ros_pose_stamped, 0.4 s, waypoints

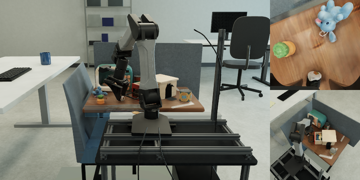R 280 138 23, 7 29 -95, 94 -34 -3, 66. Camera -918 75 402, 96 -1 -28, -1 -100 0
pose: {position: {x: 0.2798, y: 0.1375, z: 0.0227}, orientation: {x: -0.811, y: -0.565, z: -0.113, w: 0.100}}
gripper: {position: 0.0656}

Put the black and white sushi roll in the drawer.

pose: {position: {x: 0.2780, y: 0.1420, z: 0.0189}, orientation: {x: -0.812, y: -0.565, z: -0.110, w: 0.100}}
gripper: {position: 0.0523}
